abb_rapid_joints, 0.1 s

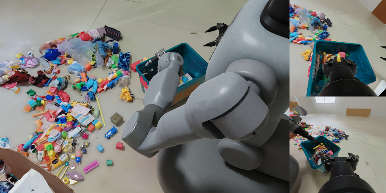R joints -88 76 79 96 -4 -8 -68, 305 -465 244, 76 30 -58, 38 -92 2, 97. L joints 27 -83 48 -80 -85 26 -41, 394 -234 165, 33 -49 -81, -46 -83 31, 20. Camera -22 559 1202, 32 -48 -82, -83 -56 0
T_ROB_R: MoveAbsJ [-88.4,76.2,79.5,96.1,-3.5,-8.3,-68.3], vmax, fine, tool0;
T_ROB_R: g_MoveTo 96.6;
T_ROB_L: MoveAbsJ [26.7,-83.1,48.3,-79.6,-84.5,26.3,-41.4], vmax, fine, tool0;
T_ROB_L: g_MoveTo 20.0;

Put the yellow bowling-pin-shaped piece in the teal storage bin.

T_ROB_L: MoveAbsJ [27.7,-84.9,50.7,-71.4,-81.5,23.3,-35.3], vmax, fine, tool0;
T_ROB_L: g_MoveTo 0.0;
